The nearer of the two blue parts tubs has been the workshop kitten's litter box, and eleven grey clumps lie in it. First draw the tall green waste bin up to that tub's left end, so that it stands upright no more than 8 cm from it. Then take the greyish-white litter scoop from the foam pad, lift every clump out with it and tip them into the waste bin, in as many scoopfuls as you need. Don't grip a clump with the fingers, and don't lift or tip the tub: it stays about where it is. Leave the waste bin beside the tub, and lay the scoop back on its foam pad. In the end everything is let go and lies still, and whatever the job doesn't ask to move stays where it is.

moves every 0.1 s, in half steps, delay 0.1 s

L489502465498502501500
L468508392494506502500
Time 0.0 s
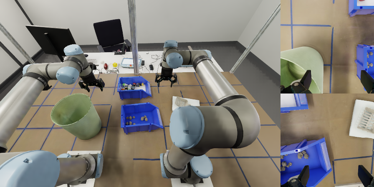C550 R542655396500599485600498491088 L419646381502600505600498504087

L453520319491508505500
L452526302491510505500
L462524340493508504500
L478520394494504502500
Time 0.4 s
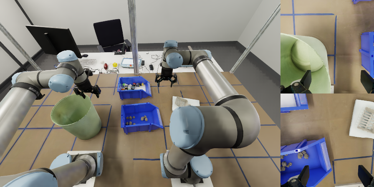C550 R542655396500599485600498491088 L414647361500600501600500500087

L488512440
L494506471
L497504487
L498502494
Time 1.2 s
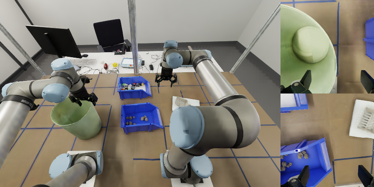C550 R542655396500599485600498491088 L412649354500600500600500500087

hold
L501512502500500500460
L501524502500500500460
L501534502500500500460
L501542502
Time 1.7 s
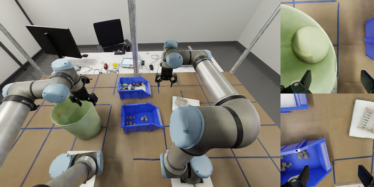C550 R542655396500599485600498491088 L412651354500600500600500500074

L501544502500500500471
L501544502500500500487
L501540502
L503538500
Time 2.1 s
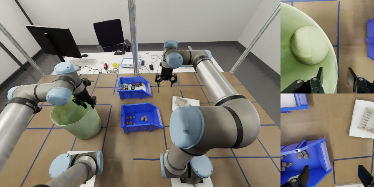C550 R542655396500599485600498491088 L412656354500600500600500500045

L503534500
L503528500
L501520502500500500460
L500514500500500500460
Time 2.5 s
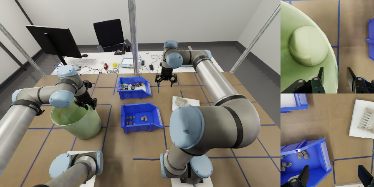C550 R542655396500599485600498491088 L412659354500600500600500500044

L500508500500500500460
L500504500
L500502500500500500470
L500500500500500500486
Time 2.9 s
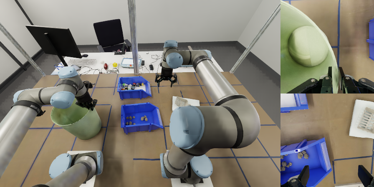C550 R542655396500599485600498491088 L412660354500600500600500500004

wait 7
L500488500
L500476500
L500464500
L501456502
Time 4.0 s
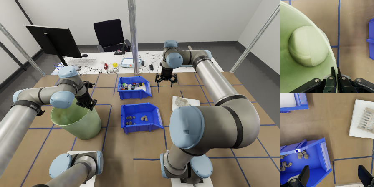C550 R542655396500599485600498491088 L412660354500600499600500500004

L501456502
L501466502
L501476502
L500486500
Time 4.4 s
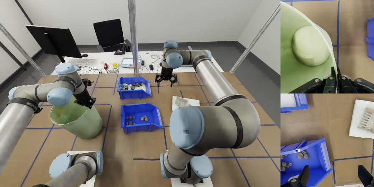C550 R542655396500599485600498491088 L412655354500600499600500500004

L498492501
L498496501
hold
hold
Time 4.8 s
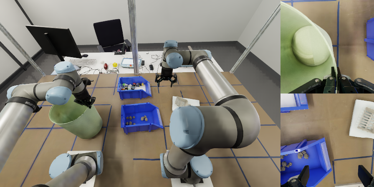C550 R542655396500599485600498491088 L412653354500600500600500500004

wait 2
L514500504
L551500512
L604498523
L659498527
L701498522
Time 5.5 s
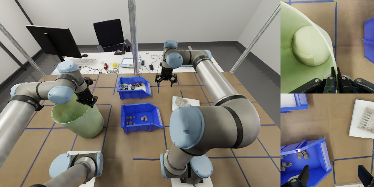C550 R542655396500599485600498491088 L417653356500600500600500500004

L712502510
L685504499
L633504495
L582504493
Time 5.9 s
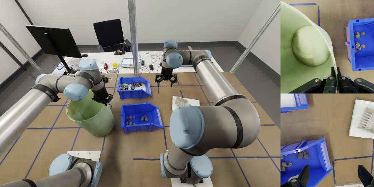C550 R542655396500599485600498491088 L443653358500600500600500500004

L543502496
L522500498
L510500500
L504500499
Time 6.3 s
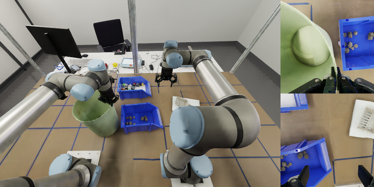C550 R542655396500599485600498491088 L448653357500600500600500500004

hold
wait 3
L498512501
L498524501
L500536500
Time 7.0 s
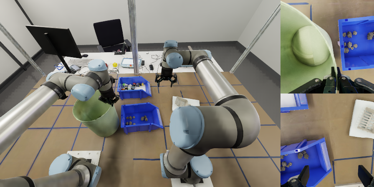C550 R542655396500599485600498491088 L448654357500600500600500500004

L499538498
L499532498
L499528498
L500522500
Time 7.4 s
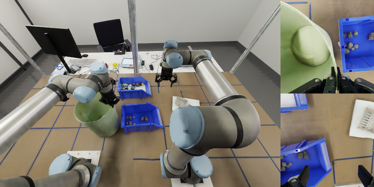C550 R542655396500599485600498491088 L448657357500600500600500500004

L500522500
L500516500500500500532
L499512498500500500532
L499508498500500500532
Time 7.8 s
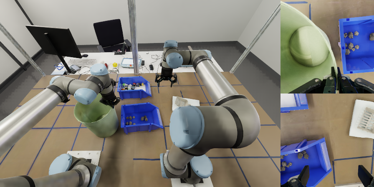C550 R542655396500599485600498491088 L448660357500600500600500500004

L499506498500500500532
L499504498500500500519
hold
hold
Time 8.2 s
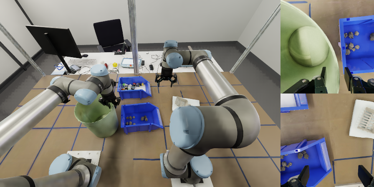C550 R542655396500599485600498491088 L448660357500600500600500500036

hold
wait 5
L501488502500500500540
L501476502500500500540
L501464502500500500540
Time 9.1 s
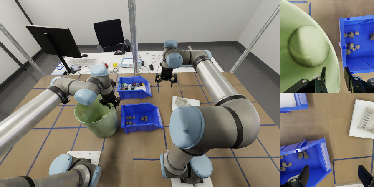C550 R542655396500599485600498491088 L448660357500600500600500500036

L500456500500500500540
L502464499500500500539
L502462499500500500522
L502460499500500500512
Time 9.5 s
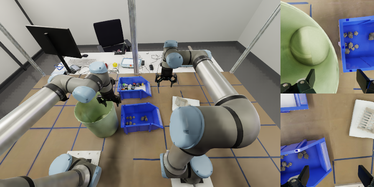C550 R542655396500599485600498491088 L448656357500600500600500500076

L500456500500500500512
L500452500
L500462500
L500474500
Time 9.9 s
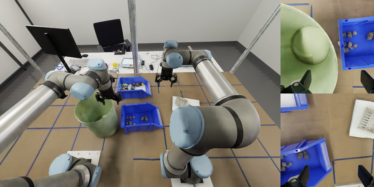C550 R542655396500599485600498491088 L448651357500600500600500500087

L500484500
L500492500
L501494502
L501496502
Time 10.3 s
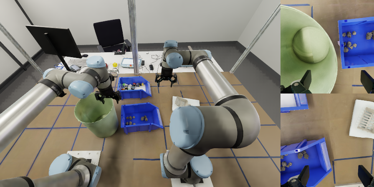C550 R542655396500599485600498491088 L448649357500600500600500500087

hold
hold
hold
hold
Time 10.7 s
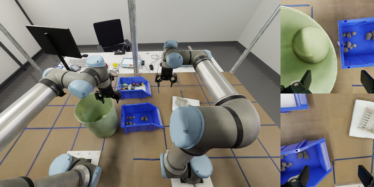C550 R542655396500599485600498491088 L448648357500600500600500500087

hold
L494502505
L471498521
L437494546500496500500
L395488573500492500500
L348482595500488500500
L303476609500484500500
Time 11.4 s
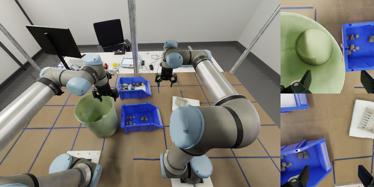C550 R542655396500599485600498491088 L442648362500600500600500501087

L260472611500480500500
L302478584500484500500
L278476573500484500500
L255476558500482500500
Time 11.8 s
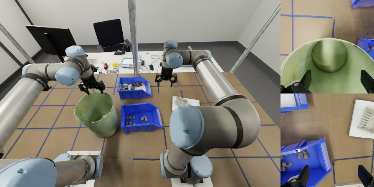C550 R542655396500599485600498491088 L418645375500600500600500508087

L301480541500486500500
L274478527500484500500
L259476508500484500500
L239474491500482500500
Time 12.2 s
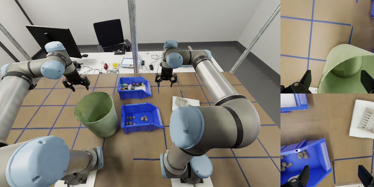C550 R542655396500599485600498491088 L388642381500600500599500516087

L292480486500486500500
L300480473500486500500
L319482465500488500500
L336484461500490500500
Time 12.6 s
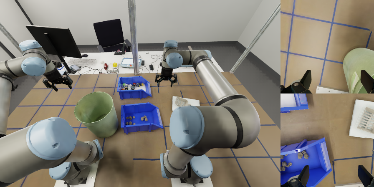C550 R542655396500599485600498491088 L364640380500600500598500521087

L370488464500492500500
L413492473
L449496482
L474498490
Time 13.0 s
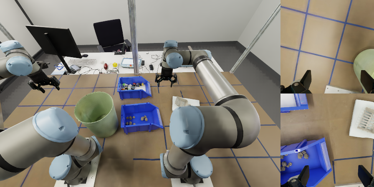C550 R542655396500599485600498491088 L347638375500600500597500525087

L488498494
L493498498
hold
hold
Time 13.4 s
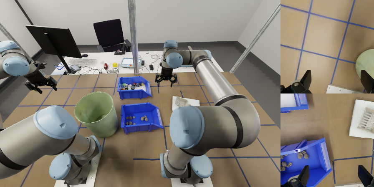C550 R542655396500599485600498491088 L345638375500600500597500525087

L504500502
L504500502
L504502502
L504502502
hold
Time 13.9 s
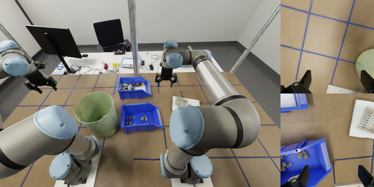C550 R542655396500599485600498491088 L345638375500600500597500525087

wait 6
R500502500
R504504502498498501500
R508510504498494504500
R514518504495492507500
R521526506493488511500
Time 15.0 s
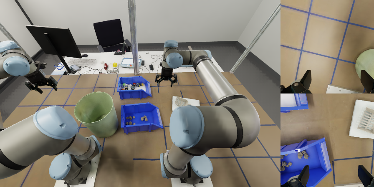C550 R542656396500599485600499492088 L345638375500600500597500525087

R526536507493484514500
R533542506491480518500
R539550507492478522500
R546554509492474525500
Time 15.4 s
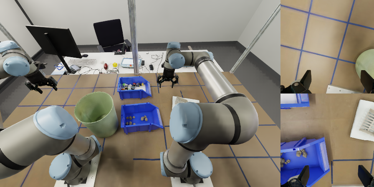C550 R545660397495598482600505499088 L345638375500600500597500525087

R550560511493472529500
R556564511493470532500
R560568510495468535500
R564570509496466539500
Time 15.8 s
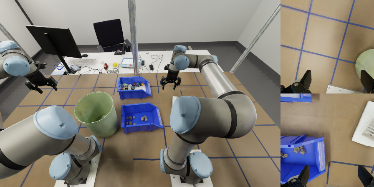C550 R551666398487597478598515509088 L345638375500600500597500525087

R568572507500466544500
R570574507504466546500
R573576505508466548500
R576576505512466550500
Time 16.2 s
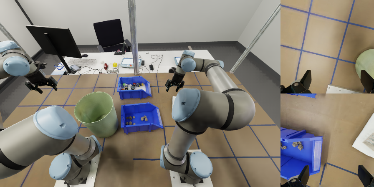C550 R560676399472592474591534525088 L345638375500600500597500525087

R578576504516466551500
R581574504522468552500
R582572503526468554500
R584570501531472554500
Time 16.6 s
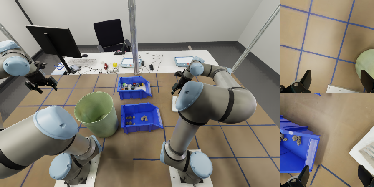C550 R569685400456586475577550540088 L345638375500600500597500525087

R585568500537474552500
R586566497542476551500
R587564496546478550500
R587560496551480546500
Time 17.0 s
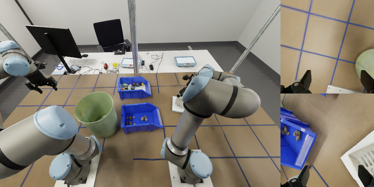C550 R579693400440578482559558556088 L345638375500600500597500525087

R586558494554484544500
R586554494556488540500
R586550492558490536500
R586548492559492532500
